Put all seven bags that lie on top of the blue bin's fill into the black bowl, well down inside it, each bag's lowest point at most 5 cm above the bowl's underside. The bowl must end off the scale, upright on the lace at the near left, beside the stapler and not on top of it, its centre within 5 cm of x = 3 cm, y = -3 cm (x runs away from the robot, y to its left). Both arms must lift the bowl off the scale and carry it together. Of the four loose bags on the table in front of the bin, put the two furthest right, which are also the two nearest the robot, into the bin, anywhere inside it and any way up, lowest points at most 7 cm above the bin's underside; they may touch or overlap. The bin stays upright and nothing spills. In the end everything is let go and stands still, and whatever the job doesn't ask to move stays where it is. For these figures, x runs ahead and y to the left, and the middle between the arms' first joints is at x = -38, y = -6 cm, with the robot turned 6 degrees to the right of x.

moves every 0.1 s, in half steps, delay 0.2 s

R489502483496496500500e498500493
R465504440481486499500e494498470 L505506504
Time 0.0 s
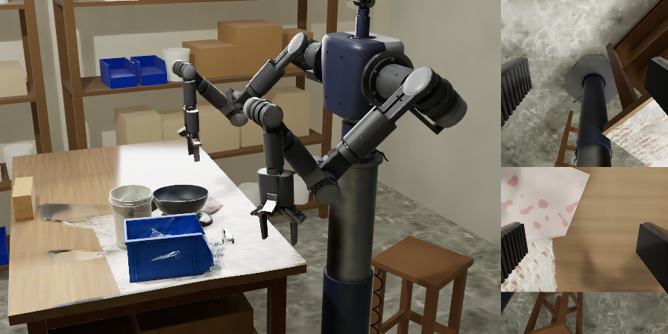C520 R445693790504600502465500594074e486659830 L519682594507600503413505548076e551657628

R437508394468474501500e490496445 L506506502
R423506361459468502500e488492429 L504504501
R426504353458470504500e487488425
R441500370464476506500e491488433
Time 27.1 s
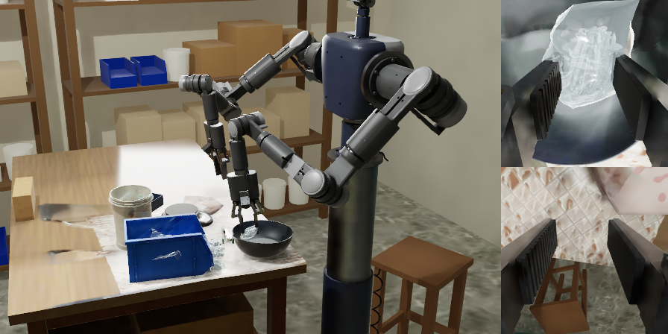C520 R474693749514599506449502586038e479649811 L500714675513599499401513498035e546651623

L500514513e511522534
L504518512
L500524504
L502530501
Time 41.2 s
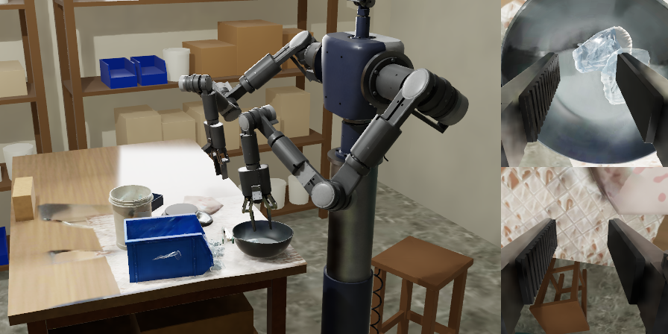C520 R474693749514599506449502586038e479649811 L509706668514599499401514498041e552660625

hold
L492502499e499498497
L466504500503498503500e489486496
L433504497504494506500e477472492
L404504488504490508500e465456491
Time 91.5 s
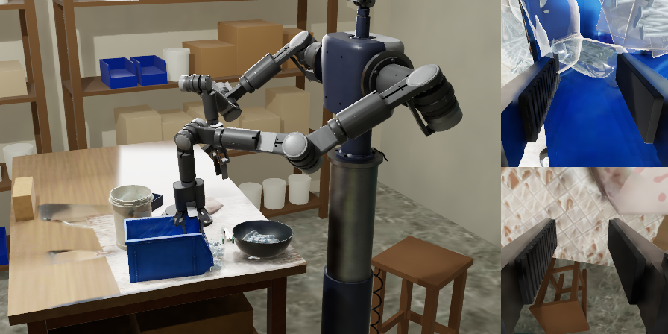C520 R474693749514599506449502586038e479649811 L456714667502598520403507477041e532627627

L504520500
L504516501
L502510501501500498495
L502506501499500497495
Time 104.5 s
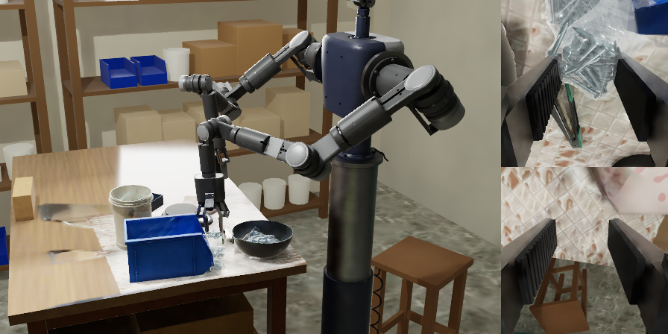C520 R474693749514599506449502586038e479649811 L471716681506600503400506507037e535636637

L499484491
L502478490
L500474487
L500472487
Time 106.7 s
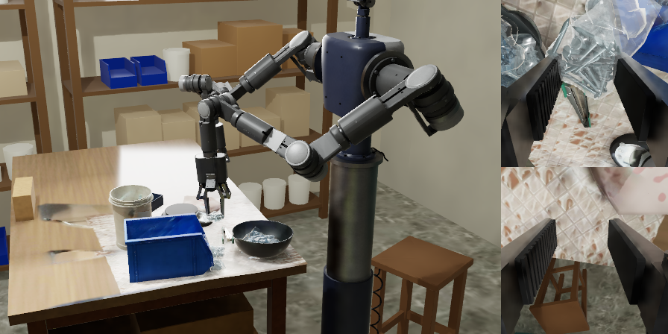C520 R474693749514599506449502586038e479649811 L473697671506600503400505507037e534632627

L437536428497516508500e495484483
L444532426495512507500e495484483
L464520446496506505500e498488489
L486508475e500496494
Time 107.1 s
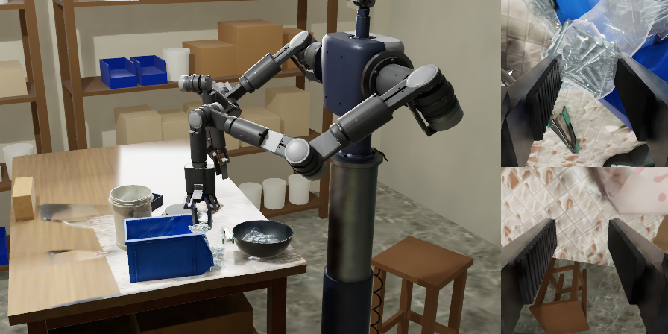C520 R474693749514599506449502586038e479649811 L462703661501600501401501517037e533630625

L498502495
hold
hold
hold
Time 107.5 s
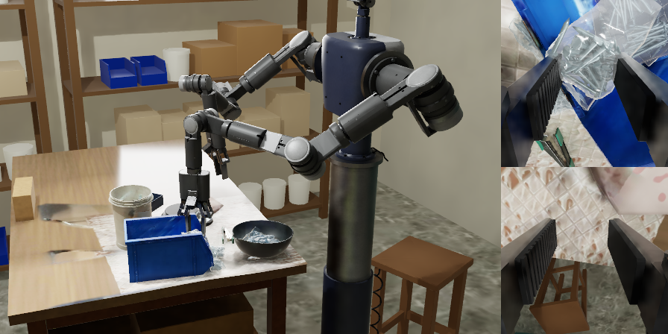C520 R474693749514599506449502586038e479649811 L459705656500600500402500519037e533629624

L490506505
L480512508
L479512511
L478512513
L479512511
L488518508
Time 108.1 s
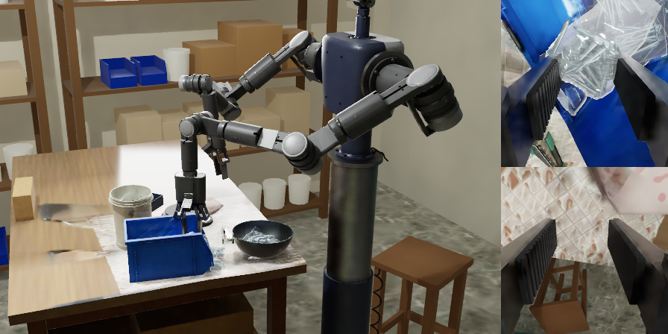C520 R474693749514599506449502586038e479649811 L455708657499600500402499519037e531626628

L496522505
L502528501
L502522501
L502516501
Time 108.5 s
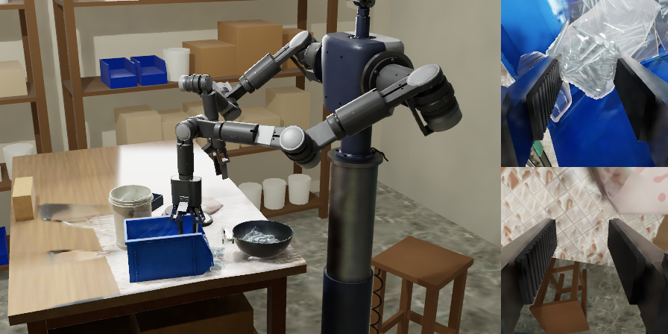C520 R474693749514599506449502586038e479649811 L452711658499600500402499519037e530624632

L500510500
L500506500500500500514
L501502503500500500514
L501500503500500500511
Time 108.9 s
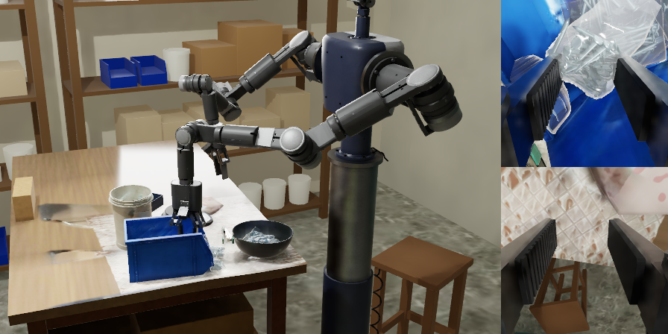C520 R474693749514599506449502586038e479649811 L452714658499600500402499519038e530625633

hold
hold
hold
hold
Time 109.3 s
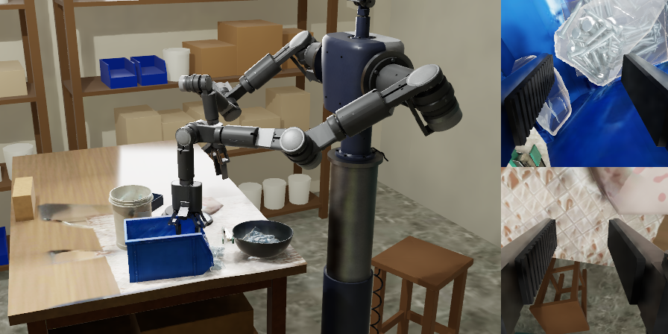C520 R474693749514599506449502586038e479649811 L453715658499600500402499519049e530625633

L500488500
L500476500
L498472499
L498470499
L498474499
L502482494500500500525
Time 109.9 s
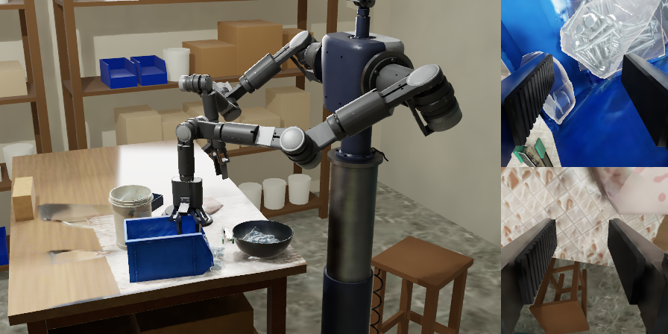C520 R474693749514599506449502586038e479649811 L453711658500600499402500519049e530624632

L508488490500500500525
L510492489500500500518
L509494488
L509494488
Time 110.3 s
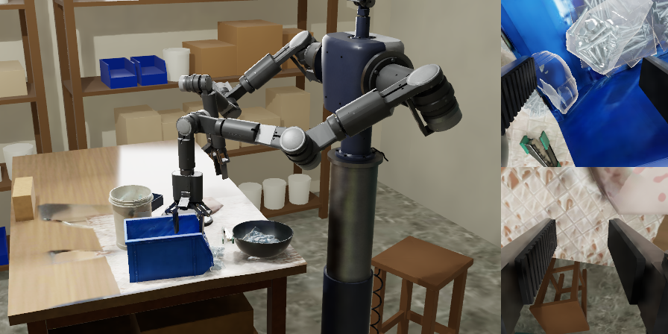C520 R474693749514599506449502586038e479649811 L454707657499600499402499519072e530624629

L508494490
L507496492
L507496494
L507496494
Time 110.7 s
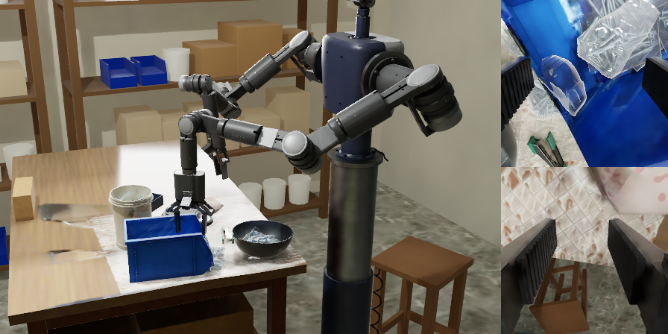C520 R474693749514599506449502586038e479649811 L456705655499600499402499519073e531626626

L506496496
L504496495
L504498495
L504498495
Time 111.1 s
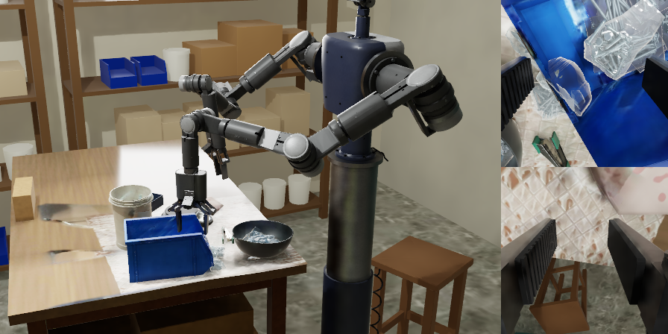C520 R474693749514599506449502586038e479649811 L457704654499600500402499519073e532627624

L504498495
L503498497
L503498497
L503498497
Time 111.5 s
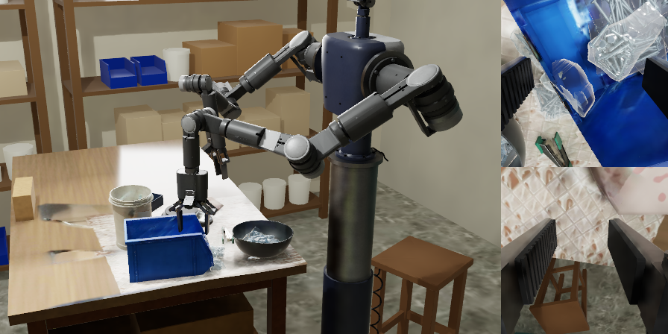C520 R474693749514599506449502586038e479649811 L458704653499600499402499519073e533627623

L503498497
L503498497
L503498497
L503498497
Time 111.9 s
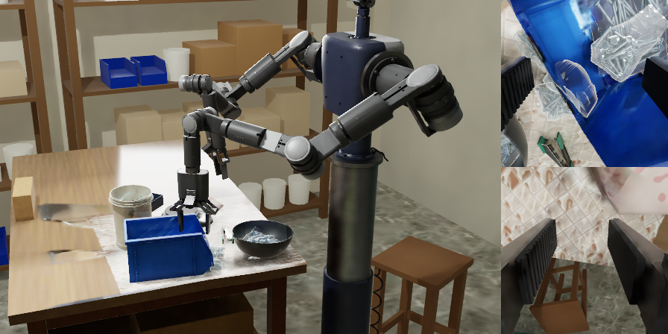C520 R474693749514599506449502586038e479649811 L458703652499600499402499519073e533628622

L503498497
L503498497
L501498496
hold
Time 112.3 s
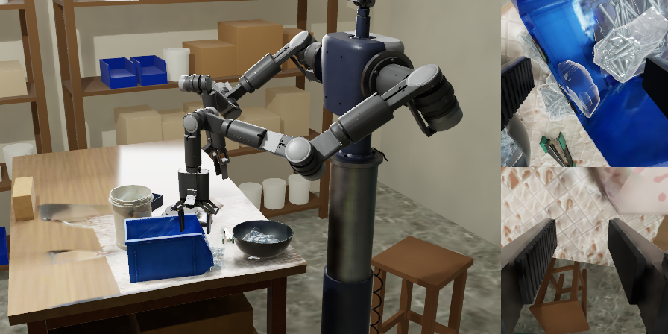C520 R474693749514599506449502586038e479649811 L459703652499600499402499519073e533628621

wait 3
L502502501499504502500e503504497
L507506505499514502500e505510498
L514512509498526499500e507516498
L519516513498538499500e509522499
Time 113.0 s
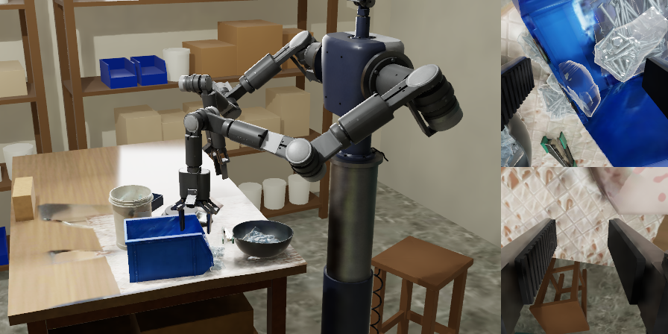C520 R474693749514599506449502586038e479649811 L459703652499600500402499522073e534629620

L525520518497548501500e514532497
L530524522497554501500e519538494
L536526524497558501500e521538495
L537526526497562501500e521540495
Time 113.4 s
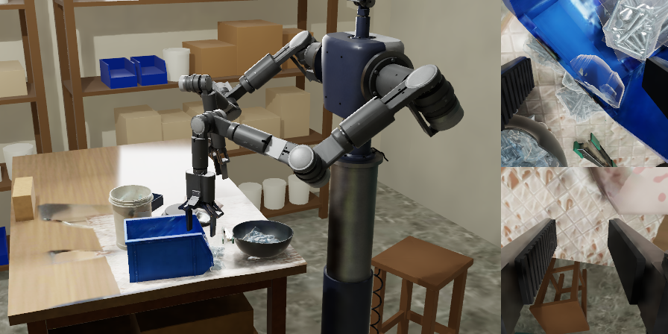C520 R474693749514599506449502586038e479649811 L463706655498600498414499551073e536634620

L541526528498562499500e522540498
L541524528498560499500e522538498
L539522527499556502500e522536498
L538518525500548500500e520532497
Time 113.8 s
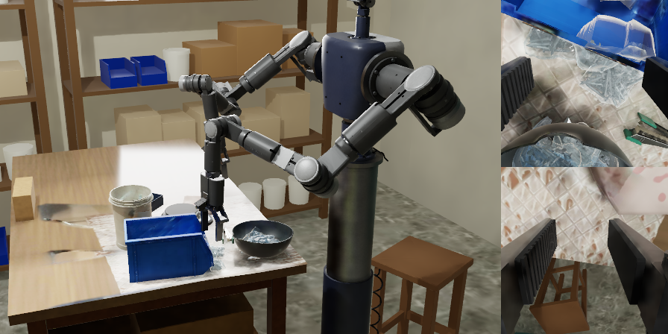C520 R474693749514599506449502586038e479649811 L471711661496600497446500584073e540642619

L533516521498540499500e517526500
L524512515500530500500e513518500
L516506510500518500500e509512499
L508504503500506500500e503504499
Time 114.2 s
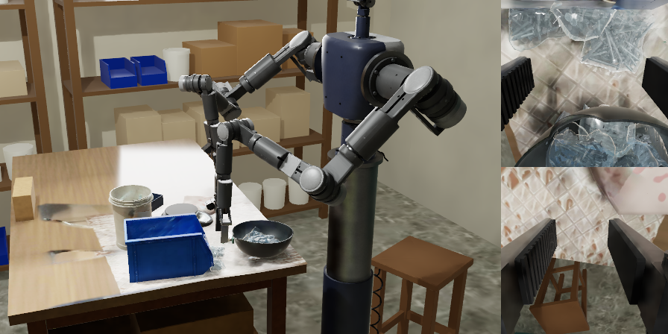C520 R474693749514599506449502586038e479649811 L478714666495600498478501598073e544647619

hold
hold
hold
hold
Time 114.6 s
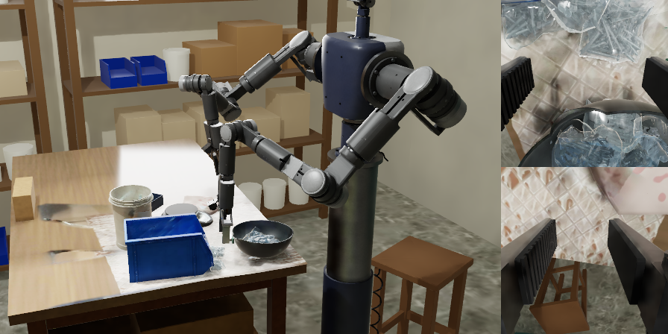C520 R474693749514599506449502586038e479649811 L479715666495600498483501599073e545649619

L493508506500496500500
L488516515500494500500
L489518517500492500500e503516537
L489518519500492500500e506520543
L491522524503492499500
L491518520
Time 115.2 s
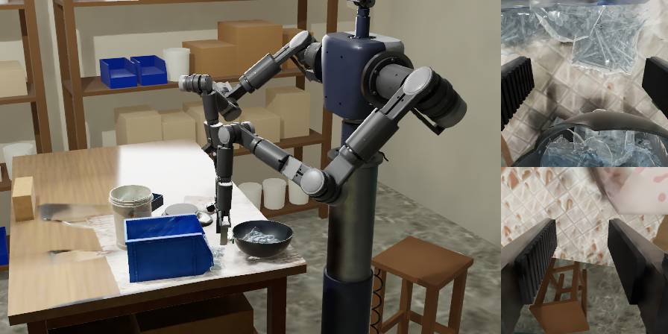C520 R474693749514599506449502586038e479649811 L477717668494600497478501598073e545650622

L495520509
L499526504
L502530501e512518513
L503530499e513520516
